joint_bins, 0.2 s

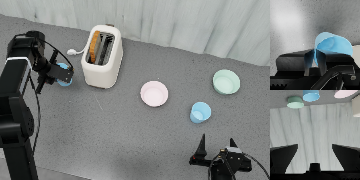R joints 4 14 4 3 5 7, 258 -250 255, 98 -1 -17, 3 99 11, 84. L joints 11 134 114 -64 8 113, 472 323 126, 8 -11 -99, 97 -22 11, 5. Camera 64 -4 991, 41 2 -91, 9 -100 2

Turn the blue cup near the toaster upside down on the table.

133 146 135 130 124 145 255 130 125 140 108 140 124 0
